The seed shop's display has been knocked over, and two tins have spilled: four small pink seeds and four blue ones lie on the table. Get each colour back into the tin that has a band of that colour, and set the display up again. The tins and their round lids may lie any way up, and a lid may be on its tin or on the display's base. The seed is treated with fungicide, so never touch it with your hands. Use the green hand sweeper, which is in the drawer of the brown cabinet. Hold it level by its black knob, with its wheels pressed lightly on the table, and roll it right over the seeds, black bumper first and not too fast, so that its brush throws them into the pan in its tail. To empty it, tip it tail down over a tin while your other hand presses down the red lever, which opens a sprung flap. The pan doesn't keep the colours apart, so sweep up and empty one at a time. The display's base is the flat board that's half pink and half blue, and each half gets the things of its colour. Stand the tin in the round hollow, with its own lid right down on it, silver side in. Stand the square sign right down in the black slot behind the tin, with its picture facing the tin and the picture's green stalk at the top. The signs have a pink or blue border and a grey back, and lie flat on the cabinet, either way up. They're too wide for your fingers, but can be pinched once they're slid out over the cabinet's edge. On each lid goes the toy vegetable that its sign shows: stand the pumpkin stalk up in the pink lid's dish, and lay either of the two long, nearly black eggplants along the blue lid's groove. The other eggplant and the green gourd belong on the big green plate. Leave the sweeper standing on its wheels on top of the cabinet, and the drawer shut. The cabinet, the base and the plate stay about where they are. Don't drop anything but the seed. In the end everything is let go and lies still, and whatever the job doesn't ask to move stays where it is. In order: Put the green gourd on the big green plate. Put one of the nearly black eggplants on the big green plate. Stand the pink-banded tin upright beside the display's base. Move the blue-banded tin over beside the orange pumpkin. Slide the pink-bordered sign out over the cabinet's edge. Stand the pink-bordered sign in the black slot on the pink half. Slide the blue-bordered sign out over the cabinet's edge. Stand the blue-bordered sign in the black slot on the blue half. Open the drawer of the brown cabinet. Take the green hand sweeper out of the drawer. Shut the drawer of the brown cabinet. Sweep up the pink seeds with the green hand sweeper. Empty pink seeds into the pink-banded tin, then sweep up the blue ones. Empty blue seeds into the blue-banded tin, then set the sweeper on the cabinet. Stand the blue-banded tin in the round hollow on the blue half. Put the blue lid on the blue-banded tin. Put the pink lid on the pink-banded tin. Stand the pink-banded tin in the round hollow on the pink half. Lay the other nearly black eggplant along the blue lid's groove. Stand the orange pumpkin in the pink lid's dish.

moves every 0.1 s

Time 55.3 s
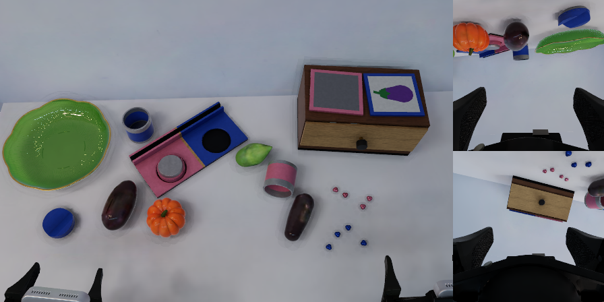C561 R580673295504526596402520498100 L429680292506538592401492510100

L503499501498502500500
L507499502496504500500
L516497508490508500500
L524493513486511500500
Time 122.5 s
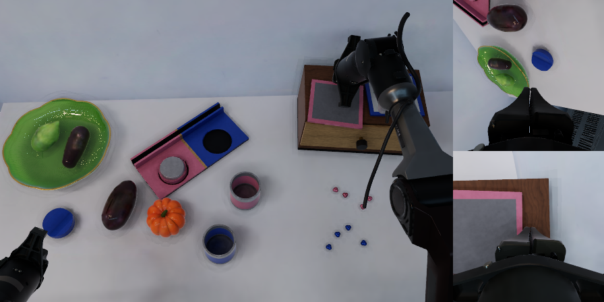C561 R558682393496586550517451586000 L421670296489575565458556428000

R497514483496501499500
R495514480495500499500
R495514478495500499500
R494514478494500499500
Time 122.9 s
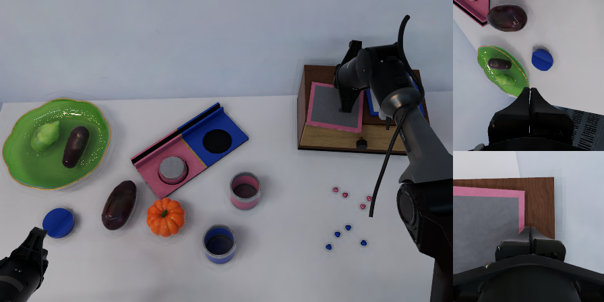C561 R558682389497586552517450585000 L421670296489575565458556428000

R494514479494500499500
R495513484494500500500
R496514488494500500500
R496513490495500500500
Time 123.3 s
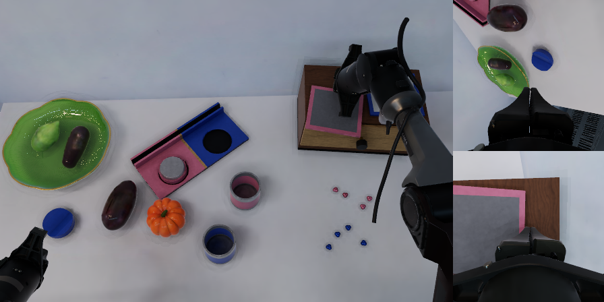C561 R558682387497586552517450585000 L421670296489575565458556428000

R496513490495500500500
R496513490494500500500
R496513490494500500500
R496513491494500500500
R496512491494500499500
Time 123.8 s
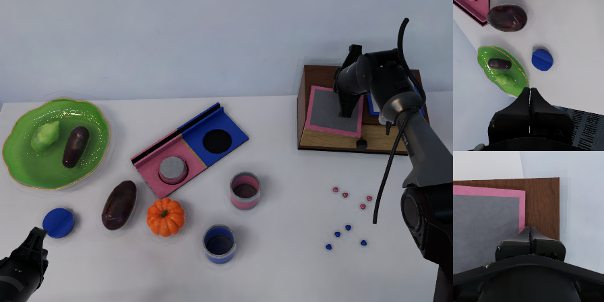C561 R558682387497586552517449585000 L421670296489575565458556428000

R497511491495500499500
R497511492495500500500
R498511493495500500500
R498510494496500500500
R498510494496500500500
R498511494496500500500
R498511494496500500500
R498510494496500500500
R498509495496500500500
R498509495496500500500
R498511494496500500500
R498511494496500500500
R498510494496500500500
R498510495496500500500
R499509498496500500500 L507501503500502498500
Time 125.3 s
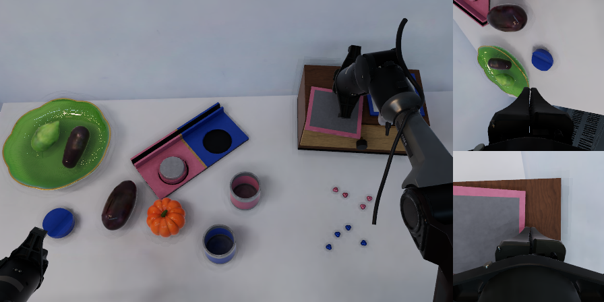C561 R557682386498586551517450585000 L421670296489575565458556429000

R501509501496500500500 L514502507499505496500
R502508506496500500500 L532504516499511492514
R504506511497500500500 L548506523498516489505
R504503514 L564505530498519486500
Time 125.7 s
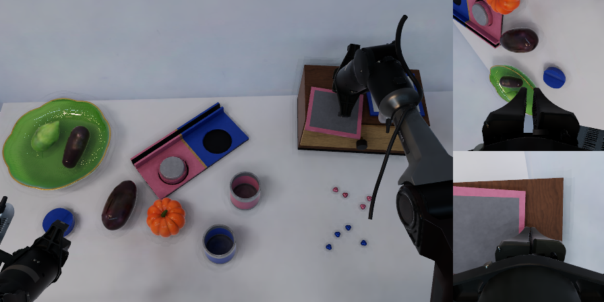C561 R557682386498588547517454587000 L432672301504577564451558434004

R505500516 L572504533499520484500
R505494517 L576503534500517484513
R505489517 L578503534500515484513
R506477515505500501500 L578502533502512485513
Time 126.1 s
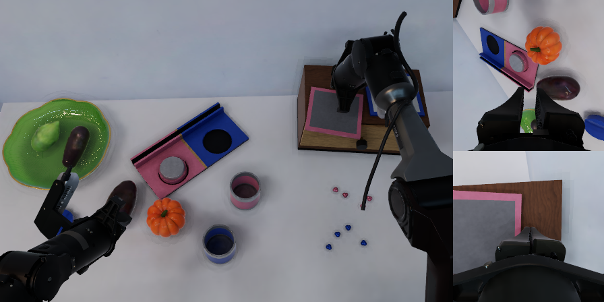C561 R557682388498590543516458589000 L457674312530574560448565445015

R506466514507500501500 L578502533503509486508
R506462513509500501500 L577503532504506487511
R507457513511500501500 L577502532506504487508
R507460513512501500500 L577503531507501488510
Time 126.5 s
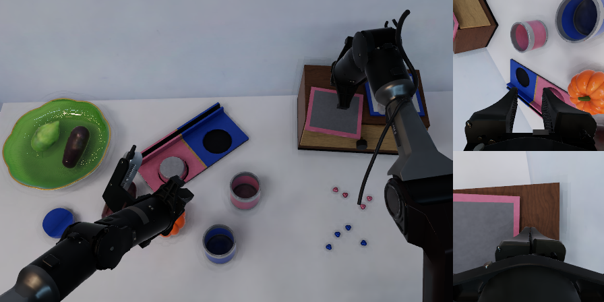C561 R556680388497591541517460590000 L483677322545567559453574453029

R508466512511501500500 L576503530508499488507
R508470510509501500500 L576502530510497488510
R508470510509501500500 L576502530511494488508
R509471510509501500500 L575502529513491488507
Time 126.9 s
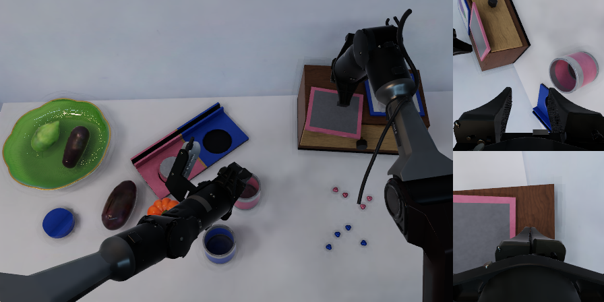C561 R556678389497590543517458589000 L509678332552553567462585462041

R509473508508501500500 L574503528515490488500
R510474501506500499500 L573503527518487487500
R509476494504498498500 L573502527520486486500
R510477476501494496500 L569501527521483484500
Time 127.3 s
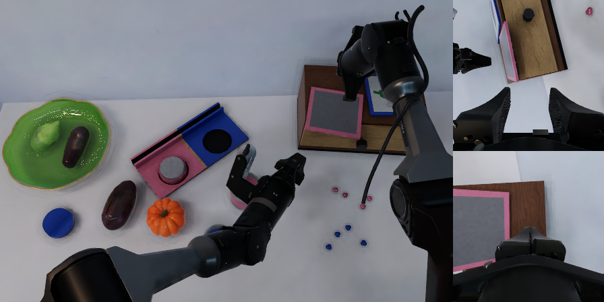C561 R558672387497589545516456588000 L535680343548530582479595478044

R513481460497492495500 L563501527522481483500
R516484446497489494500 L545501523519483484500
R518484440499488494500 L529501520516485486500
R517487437502487494500 L514500515510489490500
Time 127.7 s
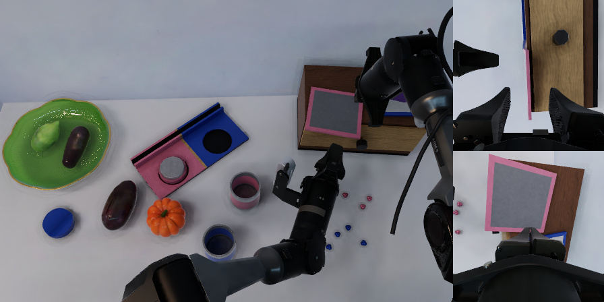C561 R565668366499594535502465594000 L552682350536503593497600498044

R517489438504487494500 L506499512507492493500
R516493438507487494500 L501499507503495496500
R516495439509488494500 L499499505501497498500
R516496439512488494500 L499501503
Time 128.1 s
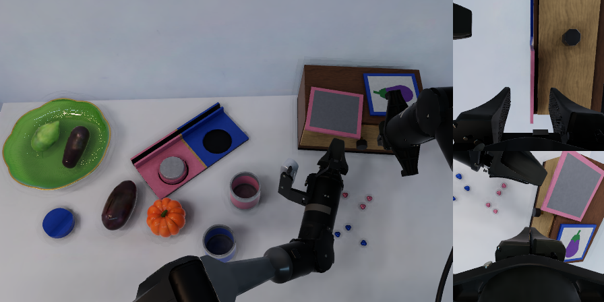C561 R571667340500594535487465593000 L553681353531497595501600502044

R516497440513489493500 L499501502
R517498440516489492500 L499502502
R517499440517490490500 L499502502
R517499443519491489500 L499501502
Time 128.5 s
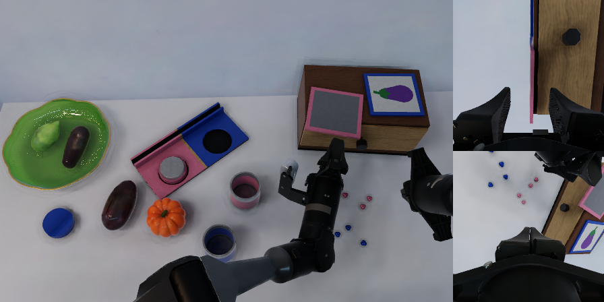C561 R578668316502589545473457586000 L553681353531498595501600502044

R516499446520492488500
R515499457519493487500
R513499466518495487500
R510498480515497490500
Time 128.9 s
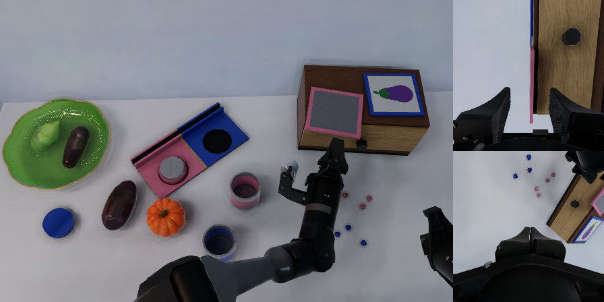C561 R582670298508580559463448577000 L553681353531498595501600502044

R508496490512498493500
R505494500510498495500
R503493506508498497500
R501493509507499498500
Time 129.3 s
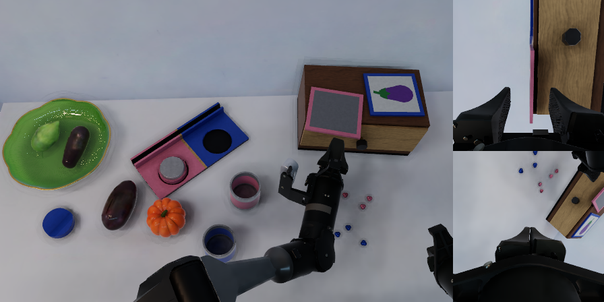C561 R584670294511577563459446574000 L553681353531498595501600502044

R501492510507500499500
R501493509506500499500
R501493509506499499500
R501494508505499499500
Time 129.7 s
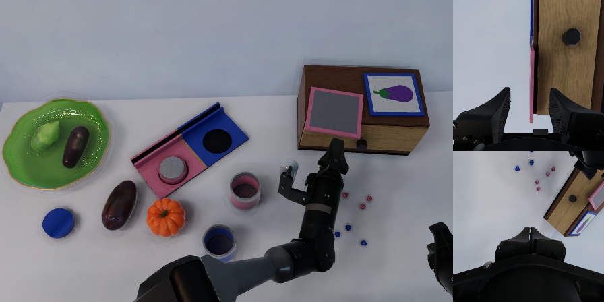C561 R584669296511575565459444572000 L553681353531498595501600502044

R500496505504499499500
R500498503
hold
hold
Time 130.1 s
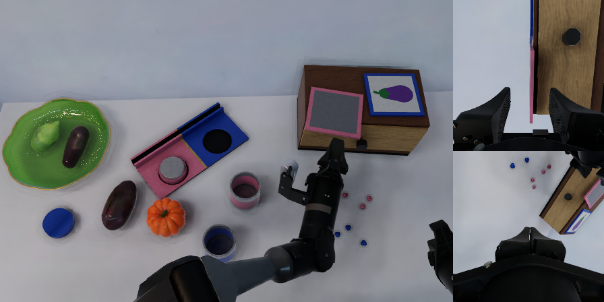C561 R584669297511573567458442570000 L553681353531498595501600502044

hold
hold
L501501505
L502501511
L503501516
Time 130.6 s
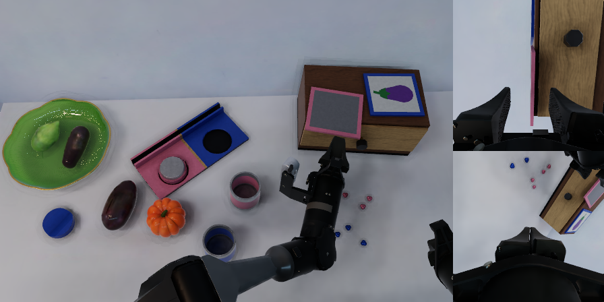C561 R584669297511573567459442570000 L554681354530497595502600503044

L504502519
L504501520
L505502520499500501500
L506502520
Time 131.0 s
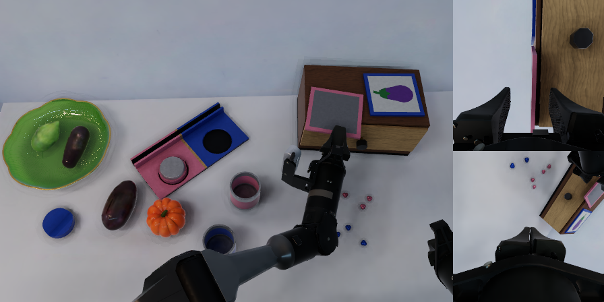C561 R584669297511573567459442570000 L555681361530497595502600503044

L506502520
L505502517
L504502513
L503502508
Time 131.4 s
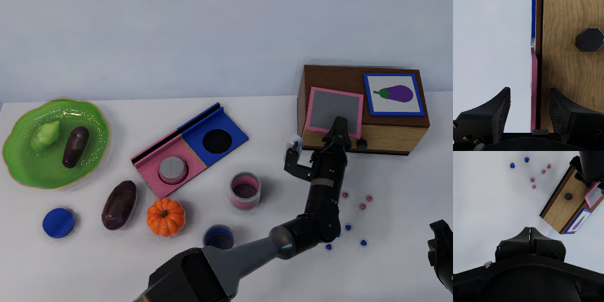C561 R584669297511573567459442570000 L556681366530497595502600503044

L502502504
L501501502500501500471
L501501501500501500471
L500501501500500500470
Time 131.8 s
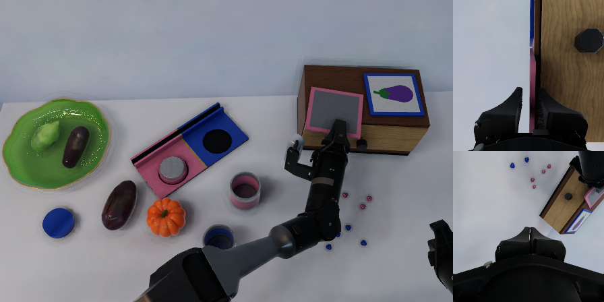C561 R584669297511573567459442570000 L556681366530497595501600502011

L500500501500500500484
hold
L500497501
L500497501
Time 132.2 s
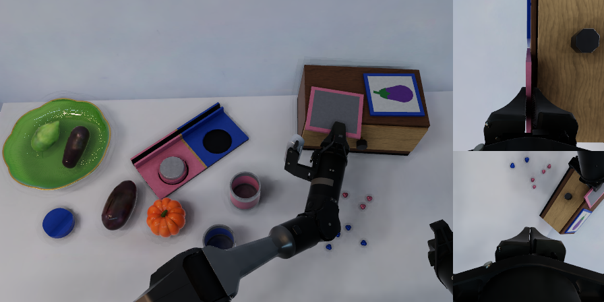C561 R584669297511573567459442570000 L557682366530498595501600502005

L500497501
L500498500
hold
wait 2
L500496500
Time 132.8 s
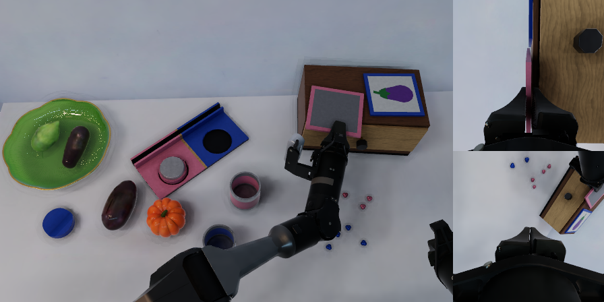C561 R584669297511573567459442570000 L557682367530497595501600502005

L500492500
L500488499
L500484498
L499474494
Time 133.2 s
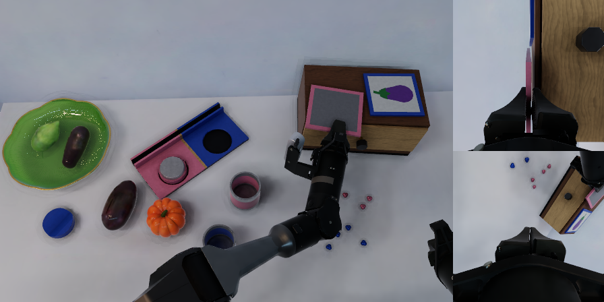C561 R584669297511573567459442570000 L556680367529498596500600502005

L498467489
L498465487497503498496
L497466488495505498496
L498468487486513495496
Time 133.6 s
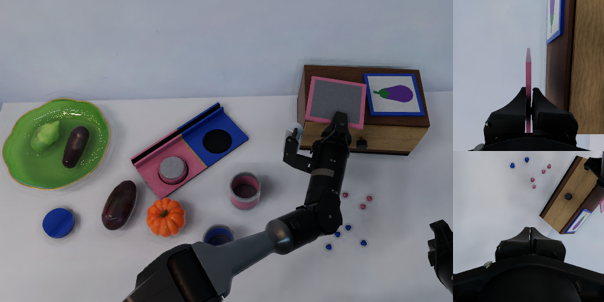C561 R584669297511573567459442570000 L555670364532502595502600498005

L497470487478519492496
L493471485472524488496
L488470485470525485496
L485472482469525483496
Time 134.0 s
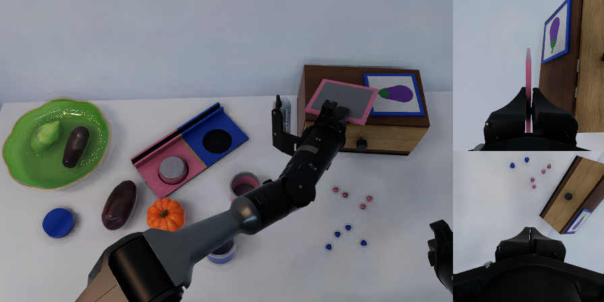C561 R584669297511573567459442570000 L553660359556522580510594467005

L485474477468524481496
L484476473467523480496
L484476470466523478496
L482475469466522477496
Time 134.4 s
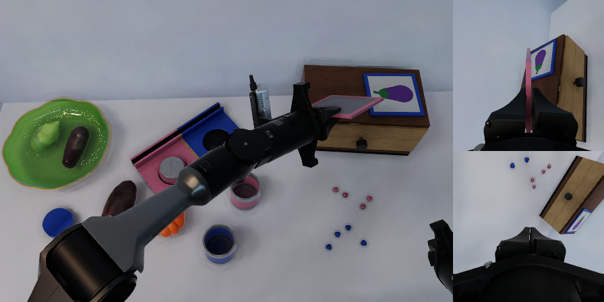C561 R584669297511573567459442570000 L547651352578530554518573434005

L480474468466522477496
L480474467468521478496
L480474467469520479496
L482477470474518482496
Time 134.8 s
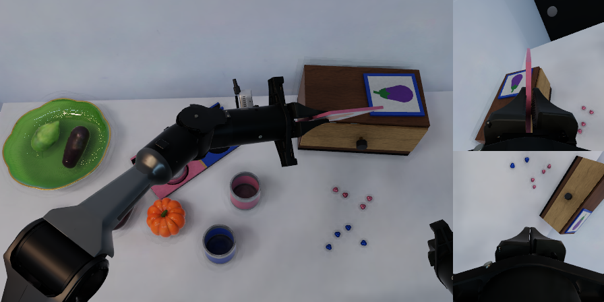C561 R584669297511573567459442570000 L540644344593523528516542411005

L485479473478515484496
L489483479484511488496
L493486484488508491496
L496489489492505494496
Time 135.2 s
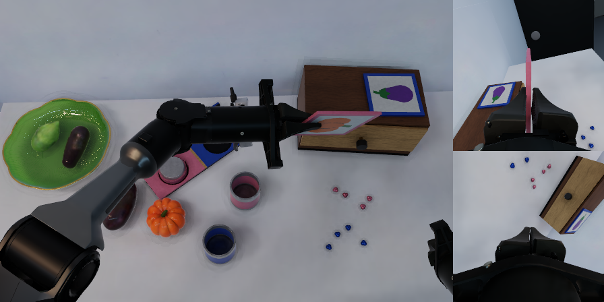C561 R584669297511573567459442570000 L536640339598516515510527404005

L498491492495503496496
L499493494496502497496
L499494494496502498496
L499494495496501498496
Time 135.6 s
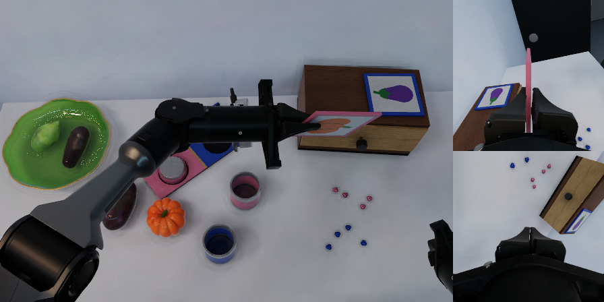C561 R584669297511573567459442570000 L536639339598515513509525404005

L500494495497501498496
L500495496
L500496496
L500498498
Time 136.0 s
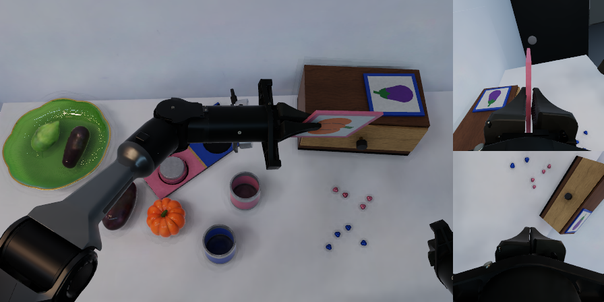C561 R584669297511573567459442570000 L536638338598514512509524403005

hold
hold
hold
R496495503499501503514 L503508500501499502496
R492491507499502506505 L505516500503498504496
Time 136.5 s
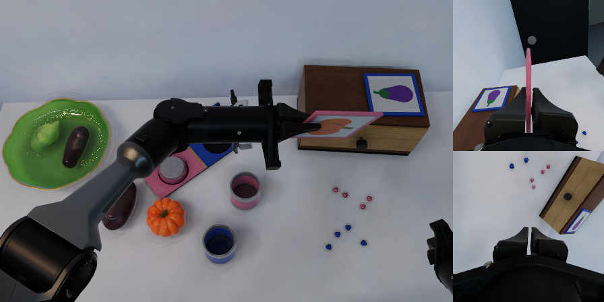C561 R584668297510573567460441570005 L536638337598514512509523403005

R483479517499504513509 L512531496510497510496
R476471525497506519507 L518543493518496514496
R466462533496509524528 L522542486523499516496
R459458538494510528523 L523537482525502516496
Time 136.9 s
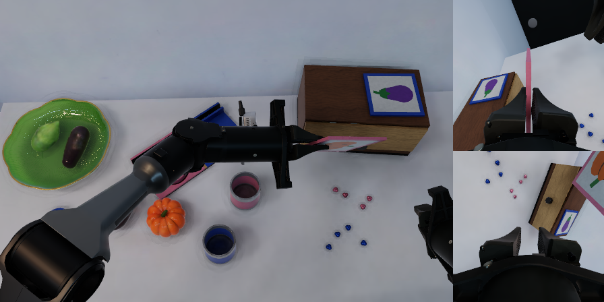C561 R575658307500575566476436573028 L542650334595525517506539408005

R456461539492511527521 L517524485521502512496
R455466538491510525512 L512516490516502509496
R458479531490507520506 L506509496510501506496
R463488526490505515500 L501505501506500504496
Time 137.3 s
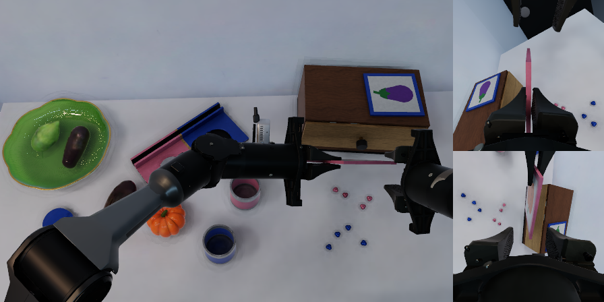C561 R561648320487579560500440580044 L546656329594531517499551414005

R473497517491503510500 L500503502504499502496
R481498510493502507500 L500502502504499502496
R489500503495501504500 L500501503504499502496
R493500499496500502500 L500501503503499501496
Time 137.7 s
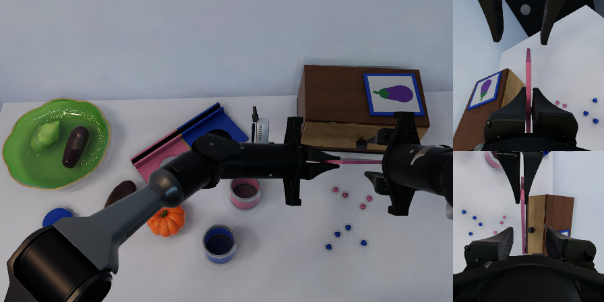C561 R555647324484581556505444583044 L546656330593532518499552415005

R496500498497500501500
R497500498
R497501498
R497501498
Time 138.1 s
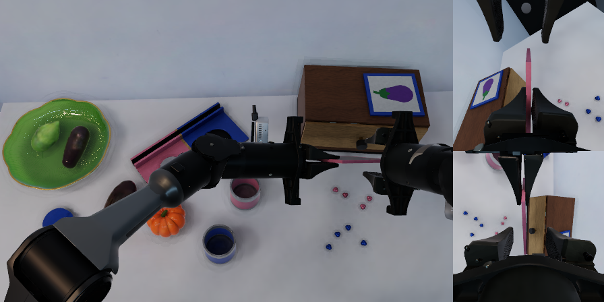C561 R555647323483582555506445584044 L546656330593532519499554416005

R498501498
hold
hold
hold
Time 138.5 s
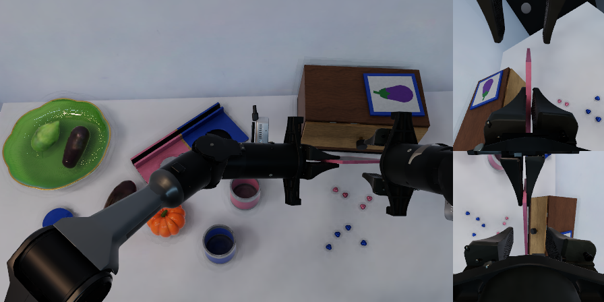C561 R555647323483583554506447584044 L546656330593532519499554416005

hold
R499504502
R498508503500499499500
R497514506
R496518509
R496520512
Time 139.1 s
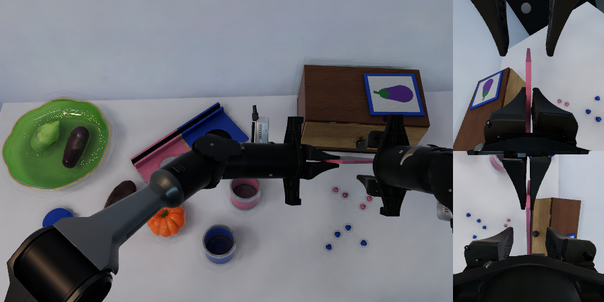C561 R553651324483584552505448585044 L546656330593532519499554416005

R497519513
R498516512
R499513510
R500508507
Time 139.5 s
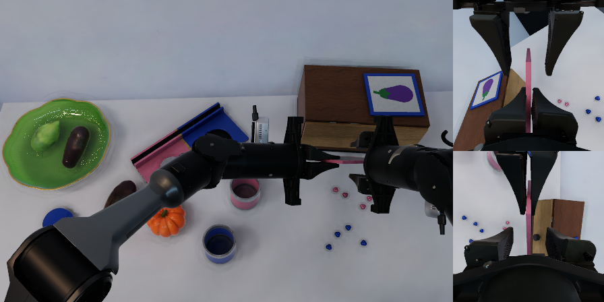C561 R552656327483584552505448585044 L546656330593532519499554416005

R500504504
R501502502
R501502502
R501502502501500499460
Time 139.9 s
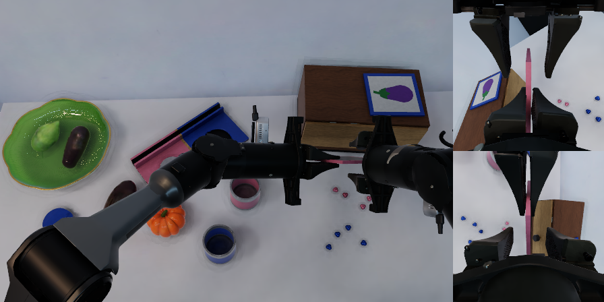C561 R552656328483583552505448585037 L546656330593532519499554416005

R501502502501500499460
R501502501501500499470
R501501501500500499490
hold
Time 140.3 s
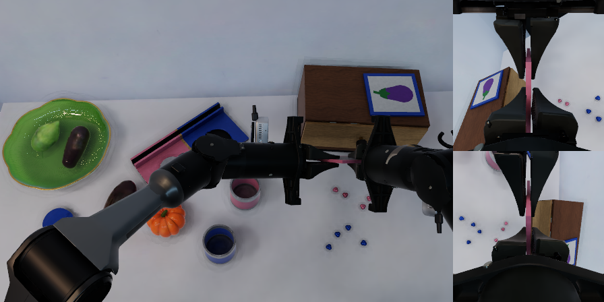C561 R552656328483583553504447585005 L546656330593532519499554416005

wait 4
L500500499500500500524
L500500499500500500524
L500500500500500500515
R500498499
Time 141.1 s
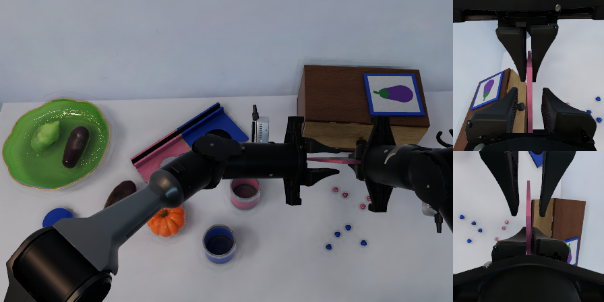C561 R552657328484584552504448585005 L546656330593531519499554416027

R499497499
R499497499
R499497499
R499497500 L493499500
R499497500 L487497500
R499497500 L478494497
R500498500 L470492497
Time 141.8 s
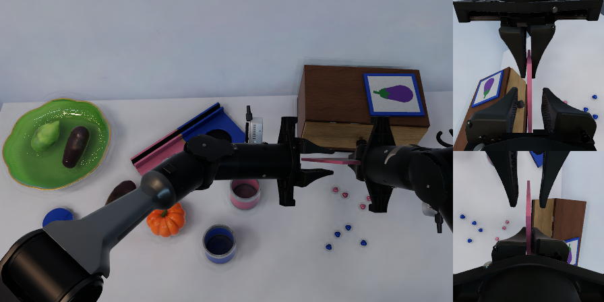C561 R552657328484584552504448585005 L542654329593532519499553415027

R500498500 L473493497
L480495498
L489498498
L494500498
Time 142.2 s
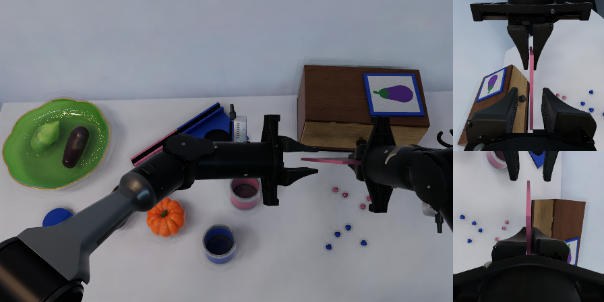C561 R552657328483584552504448585005 L536652328593531520500553415027

L497502499
L498502499
L498502500
L498502500
L498502500
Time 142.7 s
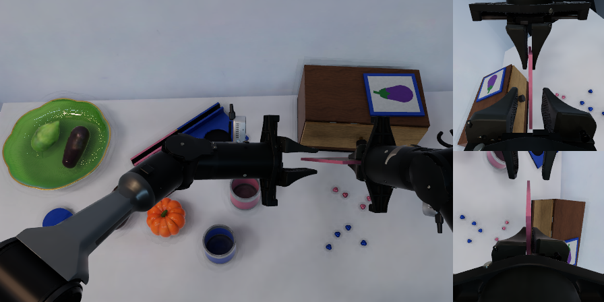C561 R552657328483584552504448585005 L536652328593531519499554416027

L499501500
hold
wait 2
R498500501501498498496 L494498500
R496501501501496495496 L488495501501500500500
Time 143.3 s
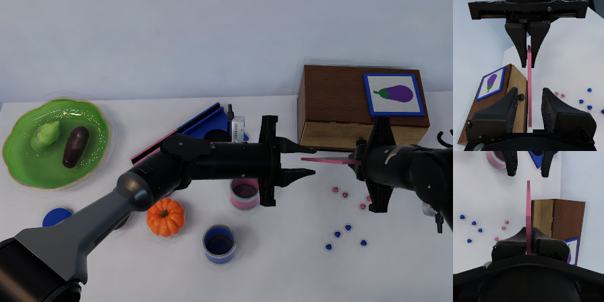C561 R552657328484584552503447585005 L534652328593531519499554416027

R490502502503489488496 L475492503504502502506
R485504504504483482496 L465489504508503503506
R481507506505477475496 L457490507513505507507
R478510507505473470496 L455492509518506509505
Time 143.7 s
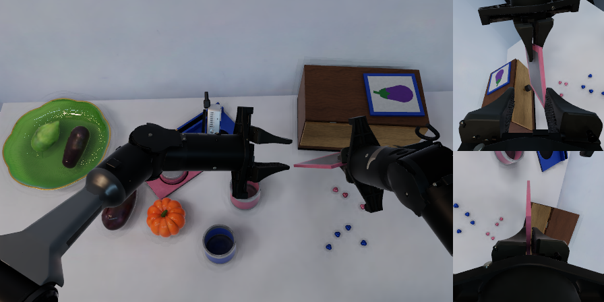C561 R547657329489583555476445580005 L522648330592534519494562421035

R477511508506472467496 L454497513521508512507
R477511508506472466496 L454501515524509515505
R477511508506473466496 L455505517525510517506
R477511507506473465496 L456505519526511518500
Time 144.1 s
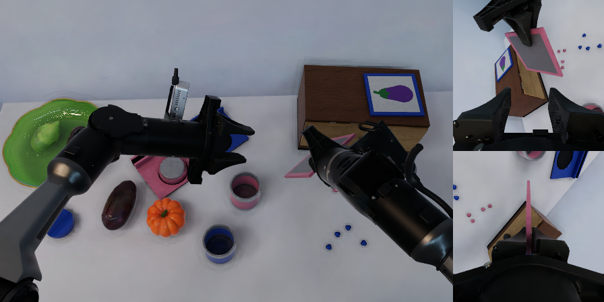C561 R539659331499580560435454561005 L506649334587544519474576441043

R478511508507474464496 L457507521525511519500
R478510508507474463496 L457510523524511520500
R479510509508475463496 L464513523520510519500
R479510509508475463496 L471516522517508517500
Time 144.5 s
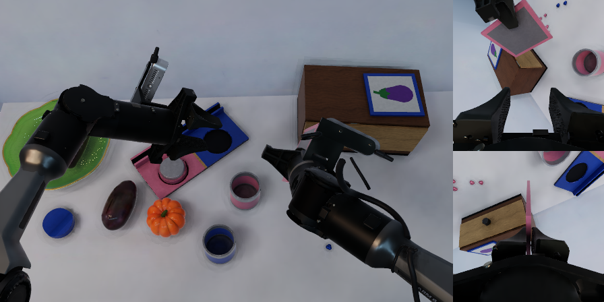C561 R531661334508572569408479533005 L492652340579557522451580466044

R478510510509476463496 L483516517511506512500
R478510511509476462496 L492514513507504508500
R478511511509476462496 L498509509503502504500
R478511512509476461496 L500506507
